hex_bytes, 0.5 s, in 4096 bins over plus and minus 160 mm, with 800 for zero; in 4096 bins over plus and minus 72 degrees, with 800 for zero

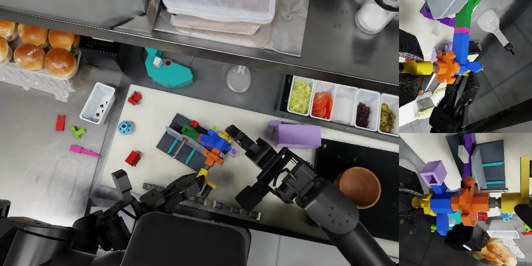R 87 879 220, -51 61 61, -55 -77 32, 19. L 1 882 93, 79 29 54, 49 -82 -29, 23. Camera 1110, 0 97 24, 100 0 0

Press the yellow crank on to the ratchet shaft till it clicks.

7FA7FC8007FE7FD7FFF67827807849800800800E86
